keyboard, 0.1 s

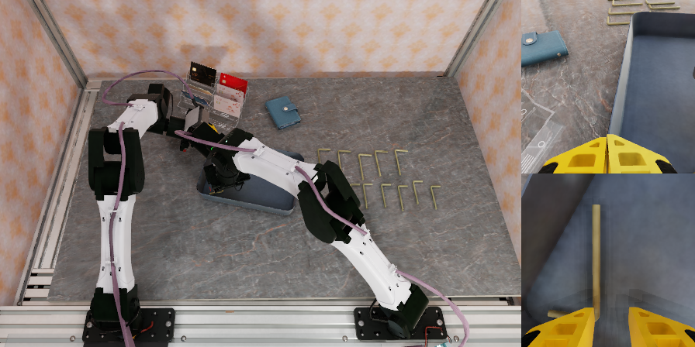R -96 926 504, -13 97 20, 93 5 36, 23. L -128 898 635, 92 38 -1, -2 3 -100, 0. Camera 952, 0 87 50, 100 0 0

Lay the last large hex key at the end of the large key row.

R> f3
